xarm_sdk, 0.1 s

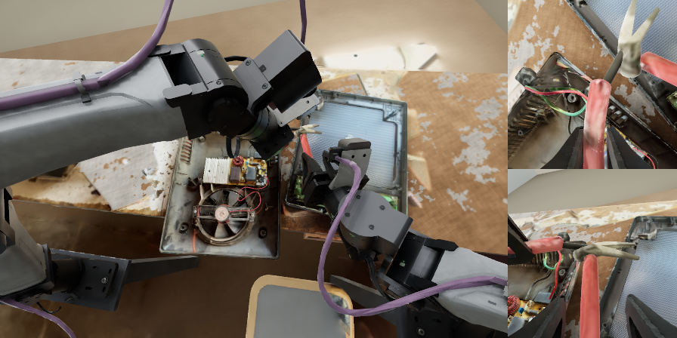R 288 -105 124, 89 35 -31, 29 -93 -22, 40. L 330 -14 139, 41 -21 -89, -72 -68 -17, 15. Camera 103 -27 513, 36 11 -93, 12 -99 -7
right.set_servo_cartesian([287.8, -104.8, 124.1, -144.1, -67.9, -16.4])
right.set_gripper_position(382)
left.set_servo_cartesian([329.9, -14.1, 139.0, -169.3, -25.1, -51.3])
left.set_gripper_position(140)

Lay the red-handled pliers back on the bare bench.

right.set_servo_cartesian([279.2, -109.3, 121.0, -147.7, -67.3, -13.0])
right.set_gripper_position(375)
left.set_servo_cartesian([333.8, -19.1, 149.2, -170.1, -27.8, -51.0])
left.set_gripper_position(0)
